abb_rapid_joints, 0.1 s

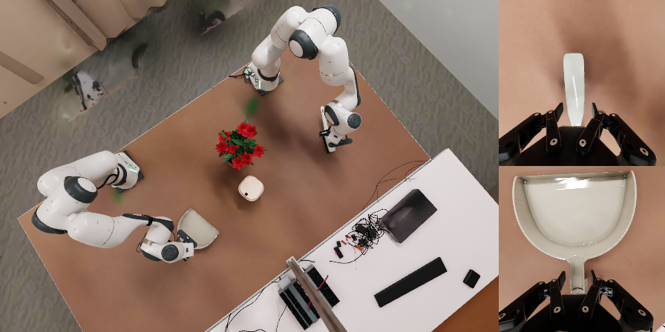R joints -7 20 15 -128 -32 145 -71, 538 -483 66, 4 -20 -98, 97 25 -1, 61. L joints 10 18 -3 -132 7 144 24, 495 600 52, -10 3 -99, -39 -92 1, 67. Camera 542 -7 1472, -11 8 -99, 58 81 0
T_ROB_R: MoveAbsJ [-7.3,20.3,14.8,-128.3,-32.0,144.7,-70.9], vmax, fine, tool0;
T_ROB_R: g_MoveTo 60.6;
T_ROB_L: MoveAbsJ [10.0,18.1,-3.4,-131.8,7.5,144.1,24.5], vmax, fine, tool0;
T_ROB_L: g_MoveTo 67.2;

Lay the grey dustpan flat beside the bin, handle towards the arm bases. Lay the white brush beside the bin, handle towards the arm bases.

T_ROB_R: MoveAbsJ [-7.2,19.7,14.7,-129.0,-32.1,145.1,-70.6], vmax, fine, tool0;
T_ROB_R: g_MoveTo 60.3;
T_ROB_L: MoveAbsJ [9.5,20.7,-3.1,-129.5,8.1,143.7,23.0], vmax, fine, tool0;
T_ROB_L: g_MoveTo 67.8;
